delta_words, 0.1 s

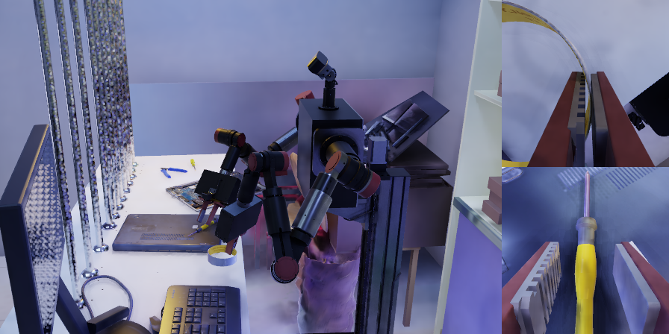R -149 747 1552, -38 76 -54, -82 0 58, 28. L -59 735 1334, -24 96 17, 57 0 82, 3. Base. Head -14 49. Camera 803, 0 34 94, 100 0 0

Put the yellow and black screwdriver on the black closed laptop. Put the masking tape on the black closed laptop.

R up 8 tipaway 0 open 40 L right 0 tipaway 0 close 3 B500500500
